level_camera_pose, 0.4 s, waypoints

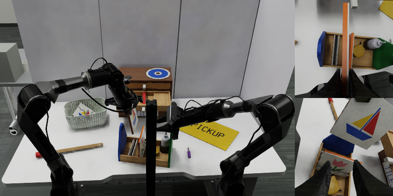R 46 662 839, -83 48 27, 4 -44 90, 29. L -73 609 861, 21 92 33, 98 -18 -10, 8. Camera 870, 0 54 84, 100 0 0
R511665460417548527504456590029 L482652465521592533598482490008

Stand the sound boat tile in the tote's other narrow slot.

R512667460418550528504456590030 L482669466510590542599496486000
